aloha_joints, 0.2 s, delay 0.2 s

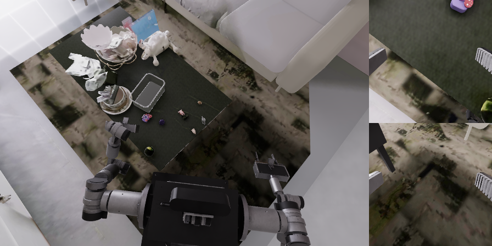R joints 65 -68 -68 -137 27 64 3, 320 -413 115, 79 -3 -61, -2 -100 2, 92. L joints -108 -83 108 -134 -8 133 -22, 393 405 119, 30 2 -95, -1 -100 -2, 92. Camera 60 49 1223, 34 2 -94, 11 -99 2
[-1.891, -1.452, 1.880, -2.337, -0.134, 2.314, -0.387, 1.00, 1.142, -1.194, -1.193, -2.398, 0.477, 1.117, 0.055, 1.00]

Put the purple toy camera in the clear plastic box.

[-1.935, -1.449, 1.892, -2.207, -0.190, 2.200, -0.311, 0.90, 1.127, -1.190, -1.190, -2.393, 0.482, 1.099, 0.055, 1.00]
